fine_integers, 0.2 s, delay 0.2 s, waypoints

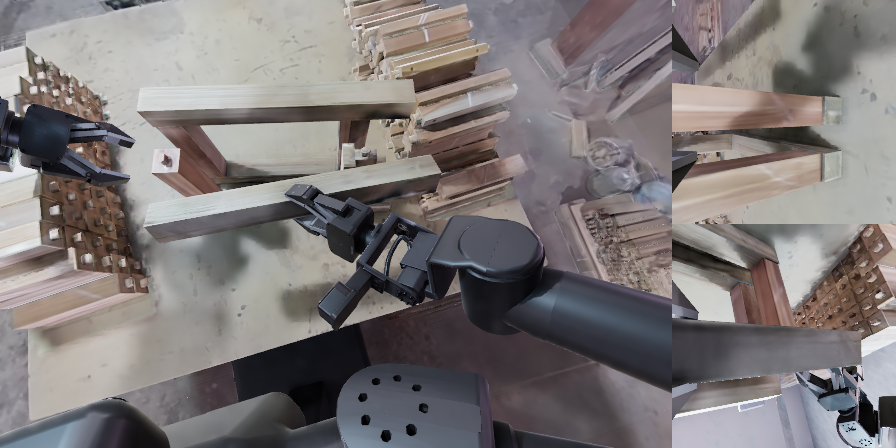R 305 -189 283, 71 65 -26, 38 -4 92, 45. L 469 79 266, -16 -69 -71, 97 -23 0, 60. Camera 149 -201 725, 24 -8 -97, -27 -96 1
30549,-18881,28275,12048,19185,16717,4509,46866,7871,26628,19896,15723,-8195,5999

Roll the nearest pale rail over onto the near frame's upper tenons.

33541,-19589,32040,9319,17492,16602,0,46906,7791,26676,19914,15763,-8190,5982
